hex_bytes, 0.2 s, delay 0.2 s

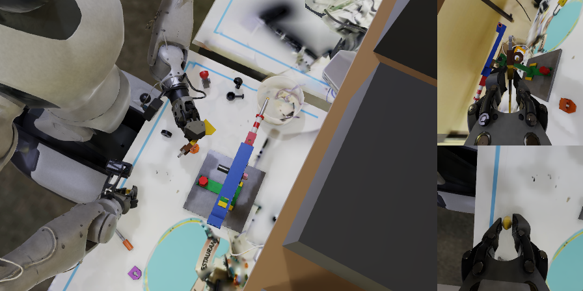R -269 1175 209, 14 87 48, 96 0 -27, 20. L -67 1026 331, 34 0 -94, -47 87 -17, 12. Camera 1199, 0 96 29, 100 0 0

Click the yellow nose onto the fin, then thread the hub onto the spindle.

8E789E70F78396C89FFFF800800800800800800FFF
